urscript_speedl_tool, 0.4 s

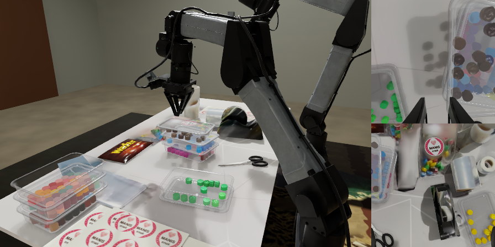R 190 72 932, -44 88 21, 42 -1 91, 98. L -23 218 734, -8 100 5, 39 -2 92, 21. Camera 394, 0 33 94, 100 0 0

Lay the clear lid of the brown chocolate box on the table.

speedl(in_tool([0.000, 0.000, 0.000, 0.00, 0.00, 0.00]), a=5) # right
rq_move(0) # right
speedl(in_tool([-0.008, 0.024, 0.085, 0.07, -0.20, 0.01]), a=5) # left
rq_move(205) # left
